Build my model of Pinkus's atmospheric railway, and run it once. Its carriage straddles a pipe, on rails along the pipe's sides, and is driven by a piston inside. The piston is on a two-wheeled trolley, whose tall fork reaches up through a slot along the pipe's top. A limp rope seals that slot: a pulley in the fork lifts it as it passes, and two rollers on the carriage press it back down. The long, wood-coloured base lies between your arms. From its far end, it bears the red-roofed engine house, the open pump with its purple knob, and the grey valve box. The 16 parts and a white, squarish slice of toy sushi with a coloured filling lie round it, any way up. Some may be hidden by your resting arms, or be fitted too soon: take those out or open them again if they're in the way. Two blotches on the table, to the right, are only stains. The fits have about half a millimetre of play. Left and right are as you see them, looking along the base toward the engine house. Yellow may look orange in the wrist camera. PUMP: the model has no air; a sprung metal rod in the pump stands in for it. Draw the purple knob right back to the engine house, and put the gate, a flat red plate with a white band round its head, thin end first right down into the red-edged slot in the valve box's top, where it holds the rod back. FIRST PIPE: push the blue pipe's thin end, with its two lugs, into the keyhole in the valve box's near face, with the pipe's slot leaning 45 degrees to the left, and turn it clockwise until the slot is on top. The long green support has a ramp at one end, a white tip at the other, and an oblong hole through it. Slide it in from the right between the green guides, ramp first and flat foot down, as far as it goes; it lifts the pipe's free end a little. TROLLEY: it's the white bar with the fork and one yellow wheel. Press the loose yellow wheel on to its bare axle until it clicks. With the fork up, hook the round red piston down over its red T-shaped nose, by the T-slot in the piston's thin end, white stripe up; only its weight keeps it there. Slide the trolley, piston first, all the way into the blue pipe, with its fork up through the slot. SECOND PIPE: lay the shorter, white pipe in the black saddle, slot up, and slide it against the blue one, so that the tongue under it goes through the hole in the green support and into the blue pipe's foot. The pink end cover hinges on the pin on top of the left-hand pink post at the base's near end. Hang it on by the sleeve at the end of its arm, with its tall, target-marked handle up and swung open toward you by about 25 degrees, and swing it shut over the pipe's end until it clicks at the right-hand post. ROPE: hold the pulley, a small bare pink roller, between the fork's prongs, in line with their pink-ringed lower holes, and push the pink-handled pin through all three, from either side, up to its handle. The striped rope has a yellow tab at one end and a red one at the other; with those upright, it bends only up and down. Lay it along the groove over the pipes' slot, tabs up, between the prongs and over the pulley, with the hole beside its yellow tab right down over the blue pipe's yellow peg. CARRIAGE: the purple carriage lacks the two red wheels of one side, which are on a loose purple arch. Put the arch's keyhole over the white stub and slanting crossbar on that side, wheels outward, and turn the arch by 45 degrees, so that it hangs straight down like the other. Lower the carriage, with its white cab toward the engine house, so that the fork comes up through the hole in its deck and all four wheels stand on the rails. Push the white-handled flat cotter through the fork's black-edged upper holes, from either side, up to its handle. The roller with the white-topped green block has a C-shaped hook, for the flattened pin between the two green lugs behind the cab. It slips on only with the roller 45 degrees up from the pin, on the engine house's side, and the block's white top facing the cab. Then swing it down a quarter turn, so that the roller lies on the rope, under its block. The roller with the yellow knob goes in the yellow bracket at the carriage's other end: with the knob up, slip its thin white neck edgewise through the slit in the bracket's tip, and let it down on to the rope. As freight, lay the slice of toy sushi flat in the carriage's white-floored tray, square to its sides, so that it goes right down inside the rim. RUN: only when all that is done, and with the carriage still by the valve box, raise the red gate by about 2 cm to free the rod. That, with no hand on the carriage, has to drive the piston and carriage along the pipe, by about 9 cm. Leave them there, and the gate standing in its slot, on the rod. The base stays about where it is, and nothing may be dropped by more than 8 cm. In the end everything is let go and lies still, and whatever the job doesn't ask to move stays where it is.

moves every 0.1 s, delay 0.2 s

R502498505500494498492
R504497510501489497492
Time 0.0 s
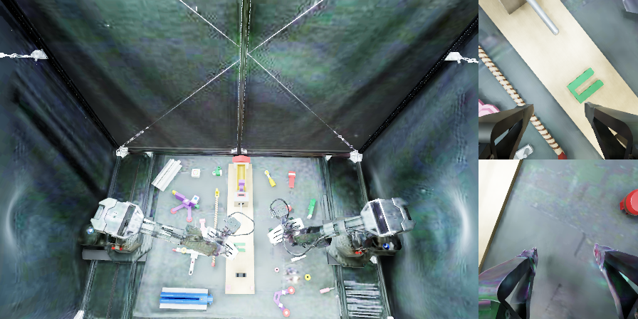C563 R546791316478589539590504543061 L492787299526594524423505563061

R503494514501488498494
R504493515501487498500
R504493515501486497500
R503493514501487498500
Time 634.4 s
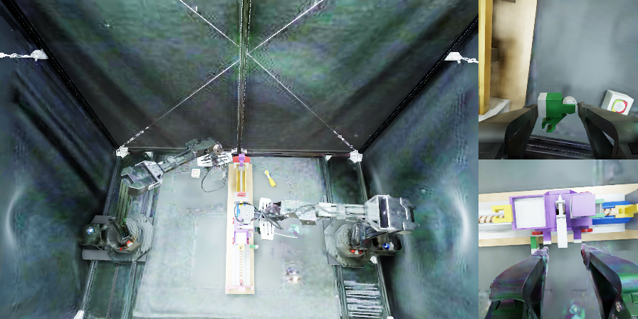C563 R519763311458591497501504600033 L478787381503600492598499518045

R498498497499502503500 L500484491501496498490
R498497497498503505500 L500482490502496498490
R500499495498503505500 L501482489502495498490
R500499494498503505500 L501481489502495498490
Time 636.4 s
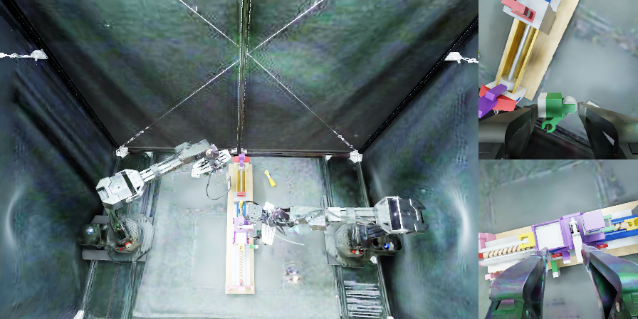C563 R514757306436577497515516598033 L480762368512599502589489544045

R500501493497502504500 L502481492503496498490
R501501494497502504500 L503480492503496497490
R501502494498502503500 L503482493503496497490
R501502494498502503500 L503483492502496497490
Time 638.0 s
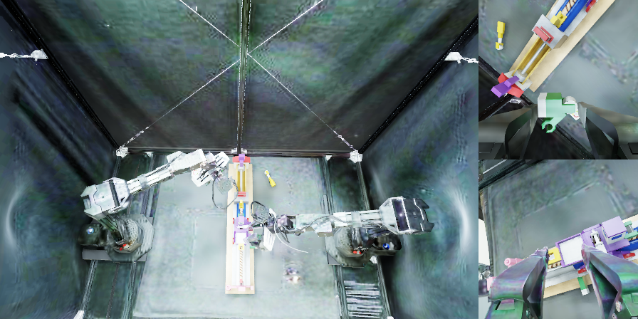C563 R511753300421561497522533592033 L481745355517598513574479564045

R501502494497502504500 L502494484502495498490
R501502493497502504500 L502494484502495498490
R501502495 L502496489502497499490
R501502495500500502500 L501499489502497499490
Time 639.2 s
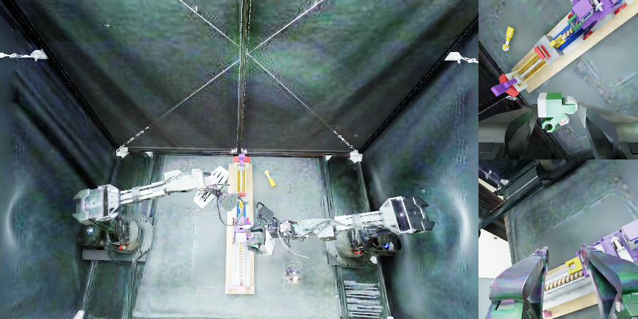C563 R509750296412548496522547586033 L483741339520596521560471575045

R501504494497502502500 L501501485502496499490
R501504494497501503500 L501501484502496499490
R501505494497501502500 L501500484502496498490
R500505494498501502500 L501501483502496499490
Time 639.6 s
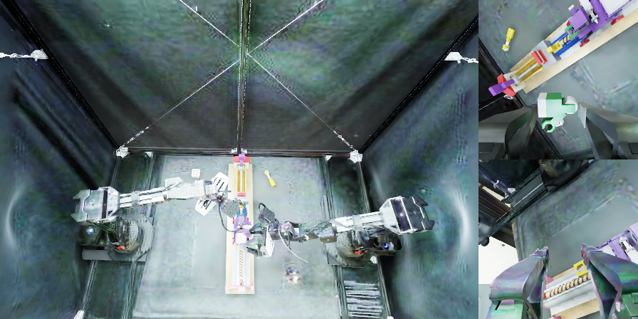C563 R508748294410544497522552583033 L484741333521595524555469577045

R500505493498501502500 L501501484503495499490
R501506493498501502500 L502501483502495499490
R501506494499500502500 L502502485502496499490
R501506495498501502500 L502502486502496499490
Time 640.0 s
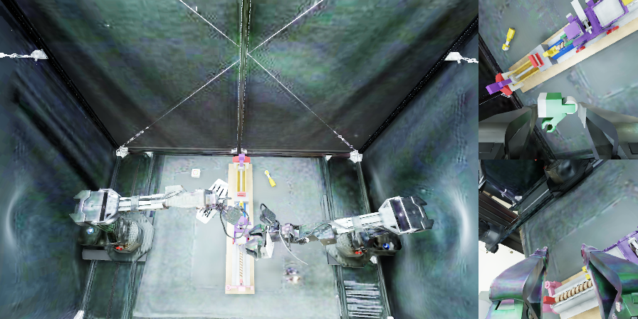C563 R507747293408539497521557580034 L485740327521594527550466580045

R501506495498501502500 L502503486503496499490
R500506494497501502500 L502504484503496499490
R500506494497501502500 L503504484502496499490
R500506494497501502500 L503504484502495500490
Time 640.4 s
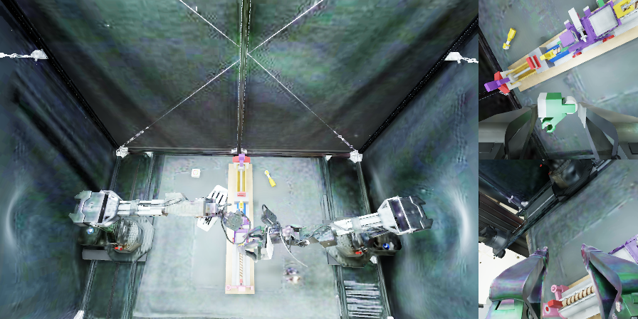C563 R507746291406534498520561577034 L485740322521593529544464582045

R501506494498500502500 L503505485502495500490
R501506494498500502500 L504503484503496499490
R501507495498500502500 L505502486503496498490
R501506494498500502500 L505501486503496498490
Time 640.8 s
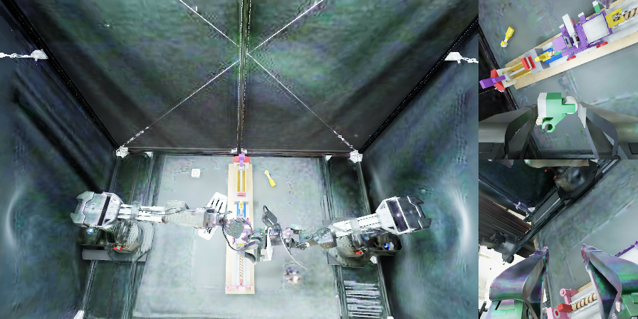C563 R506745290405530498519565573034 L485741316520593532539463584045

R501506494498501502500 L506501486502496499490
R501507493498501502500 L506500484502496499490
R500506493497500502500 L505501484503495499490
R500506494497500502500 L505501483503495498490
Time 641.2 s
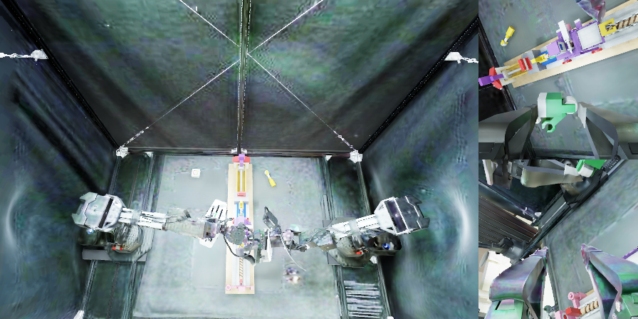C563 R505744288403525498517569570034 L486741311520592534534461586045

R500506495498500502500 L505501483503496498490
R501506493498500502500 L505501484503496498490
R501505494499500502500 L505501486502496498490
R501506494498501502500 L505500486502496498490
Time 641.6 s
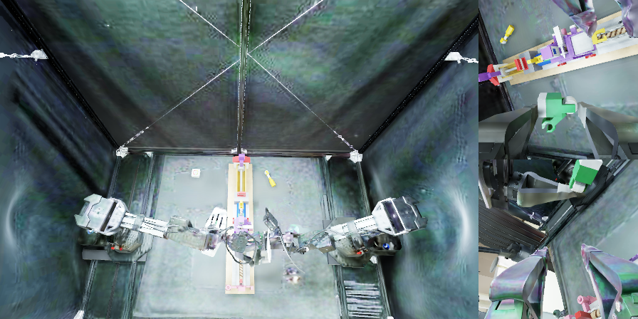C563 R504743287402520498514574566034 L487741305519591537528459587045

R501506494498501502500 L506500486503495498490
R501506494498500502500 L506501485503495498490
R501506494498500502500 L505501484503495498490
R501505494498500502500 L505500483503496498490
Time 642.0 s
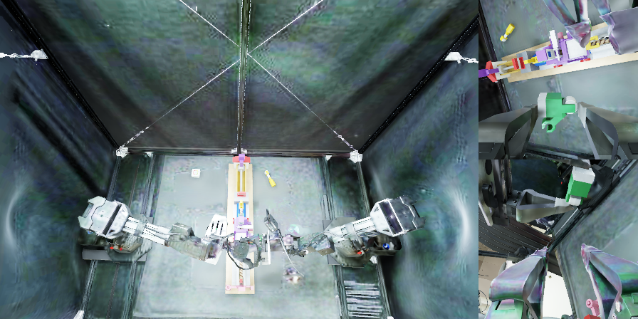C563 R504741285401516499512577562034 L488741300519590540522457588045

R501505493498500502500 L505500483503496498490
R500504493497500503500 L505500484503495498490
R501505493498500502500 L505501486502496498490
R501506494499500502500 L504500487502496498490
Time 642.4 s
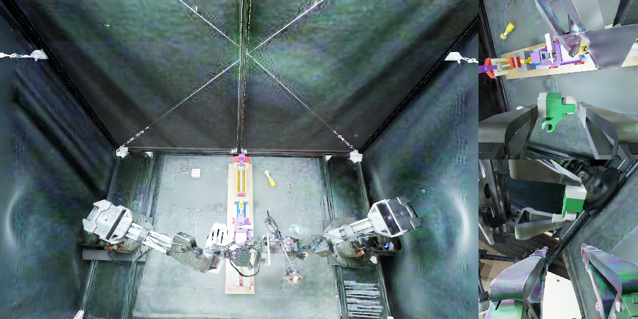C563 R503740284401511500509581559034 L488741294518589542516455588045

R501505494499500502500 L505500488502496498490
R501505495499500501500 L504500489503497499490
R501506495499500501500 L504500490503497498490
R500505495499500501500 L504499492502497498490
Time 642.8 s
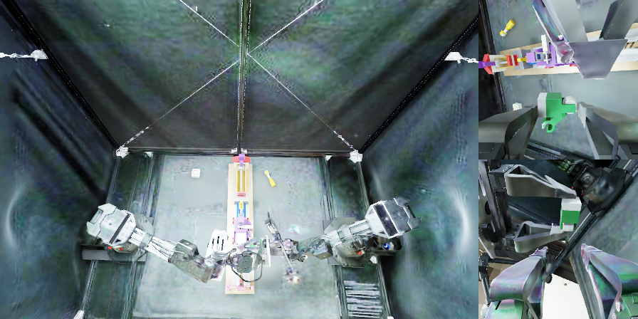C563 R502740283400507500506583555034 L489741289516588544511454588045

R500504496 L504499492502497498490
R500503496500499501500 L504500492502498498490
R501504495499499501500 L504501493502498499490
R501503496 L503500494
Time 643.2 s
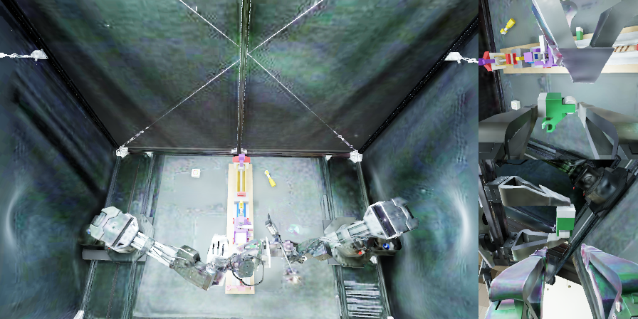C563 R502740282400505501505585553034 L489741286516588546508453588045

R500503495500499501500 L503499495502498498490
R500503496 L503499495502498498490
R500503495500500501500 L504500495502498498490
R500503495 L504500494
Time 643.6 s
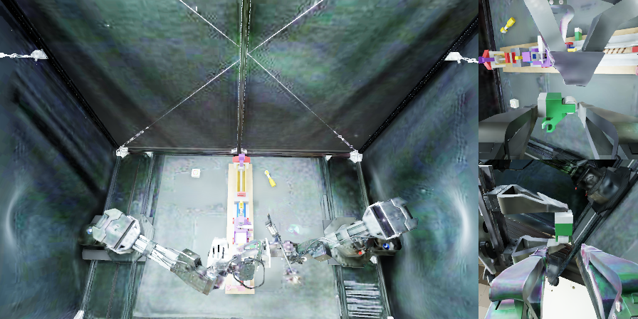C563 R502740282400504501504586551034 L490741284515587547506452588045

R500502495500499501500 L503501495
R500502496 L503500495502498498490
R499501496501499502500 L503499495502498498490
R499501496500500502500 L504499495502498498490
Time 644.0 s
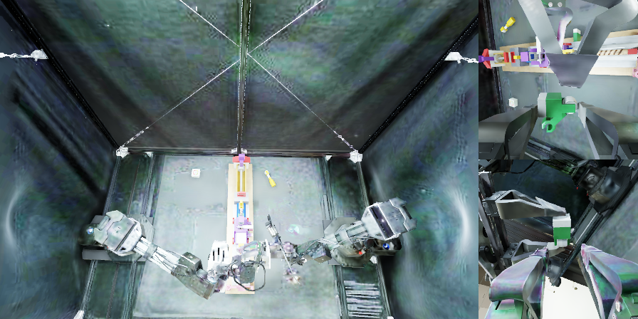C563 R502740281400503502503587550034 L490741282515587547504452587045

R500501495 L503499494
R500501495 L503500496
R500502496 L503500498
R500501497 L503500500
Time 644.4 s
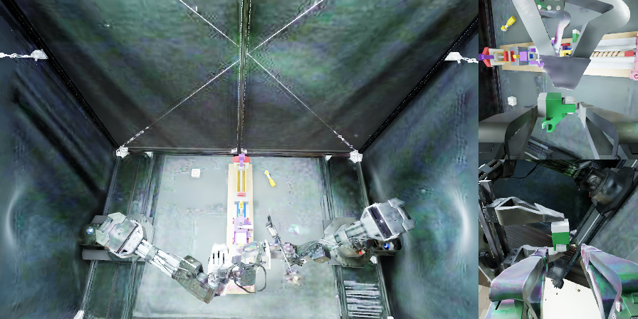C563 R502739281400501502502587549034 L490741280514586548502451587045

R500502497 L503500500
R500502497 L503500500
R500501498 L503500500
hold
hold
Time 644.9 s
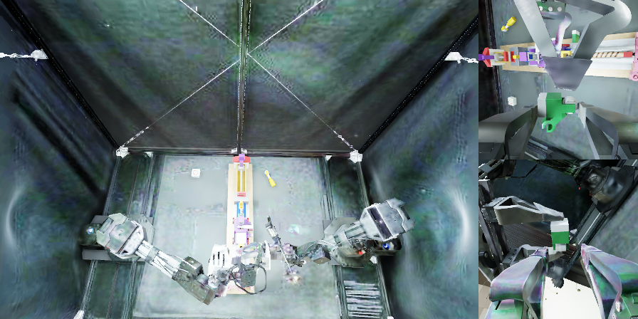C563 R502740280400501502501587549034 L490741280515586549502451587045

hold
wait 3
R496499500
R491499499500500499500
R490499500
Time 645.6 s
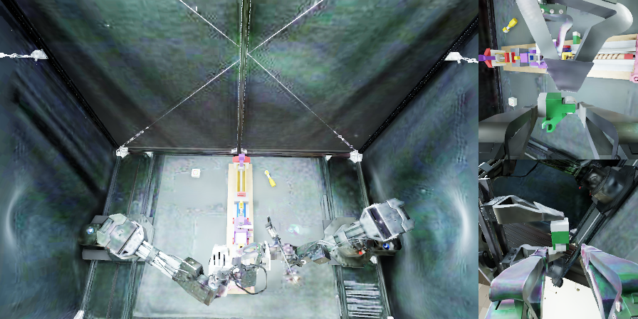C563 R501740280400501501501587550034 L491741280515586549501450587045

R490500501500501498500
R491501503
R491500503500502498500
R492500504
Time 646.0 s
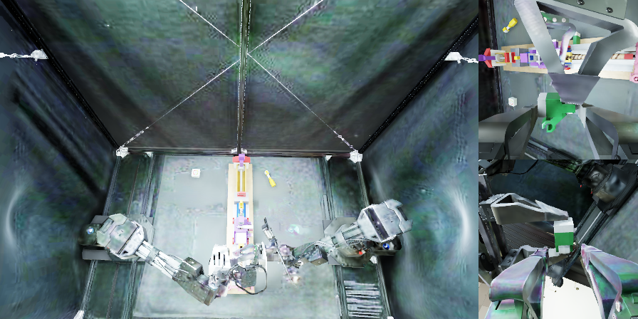C563 R498740278400502501502586550034 L491741280515586549501450587045

R493500503
R493500505
R494500504
R494500505
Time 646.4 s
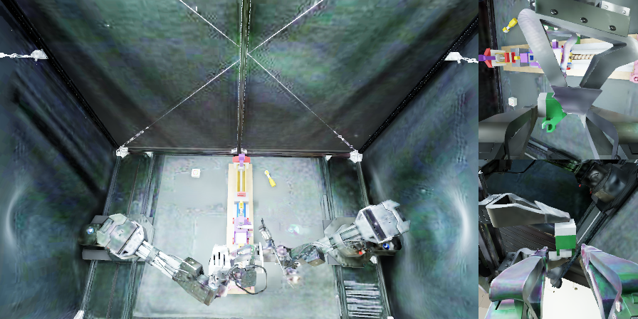C563 R496740278400503501503586550034 L491741280515586549501450587045

R494499504500501499500
R494500505
R495500504
R494499505
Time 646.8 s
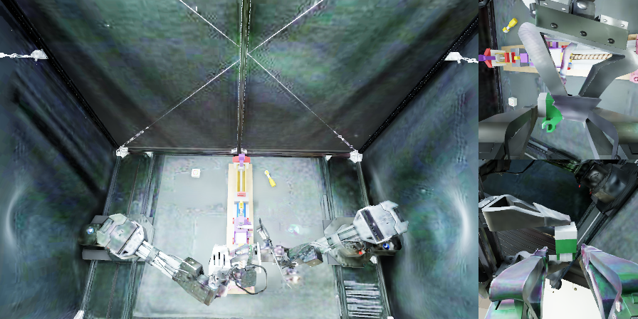C563 R494740278400504501504586551034 L491741280515586549501450587045

R494499504
R494499505
R494500505
R495500504
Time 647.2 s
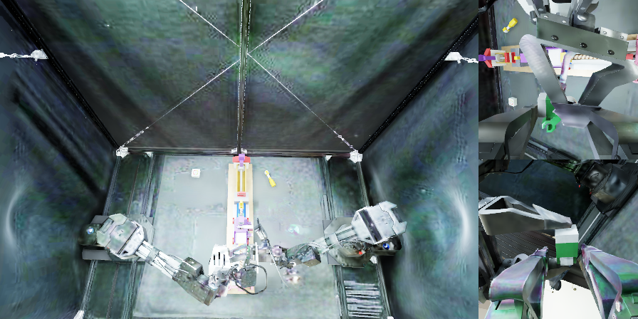C563 R492740278400504502504586551034 L491741280515586549501450587045

R497499505
R498499504
R499498504
R499499504
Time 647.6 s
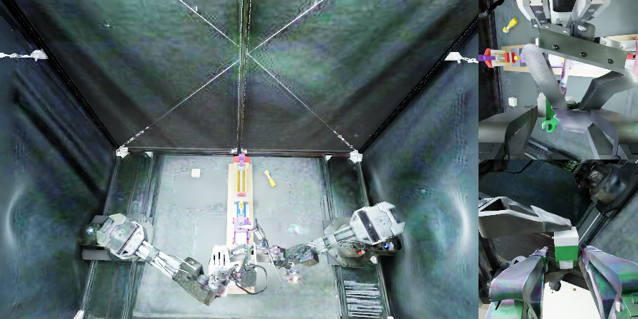C563 R491740278400504502504586551034 L491741280515586549501450587045

R499499505
R500499504
R500499502
hold
R500498500
hold
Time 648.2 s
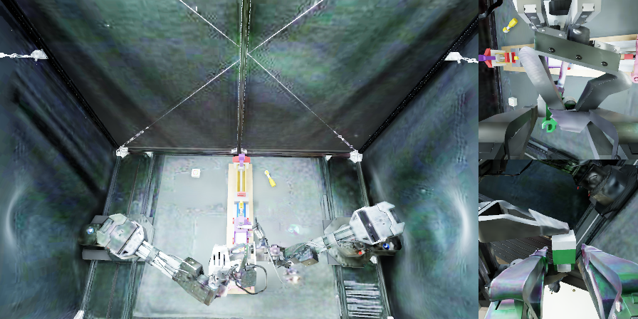C563 R491740279400504502505586551034 L491741280515586549501450587045

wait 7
R501499500500500500467
R500499501500500500467
R500500500500500500479
R501499500500500500479
R500500500500500500479
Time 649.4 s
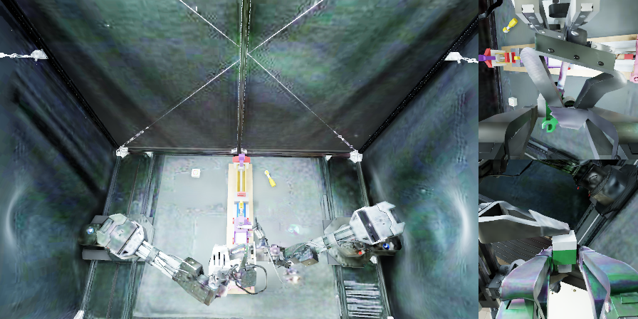C563 R491740279400504502505586551022 L491741280515586549501450587045

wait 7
L499499500500499500514
L500500500500499500513
L500499500500499500511
hold
hold
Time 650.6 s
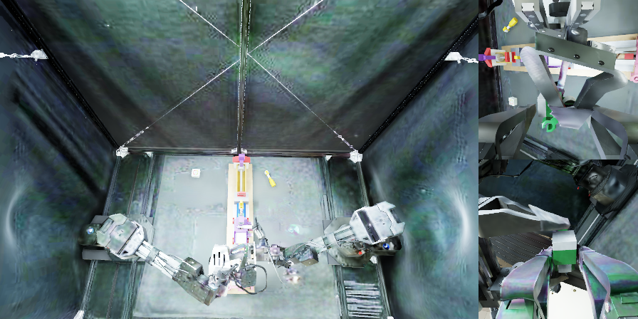C563 R491740279400504502505586551022 L491741280515586549501450587056

hold
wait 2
L499494497
L497486493
L495476486
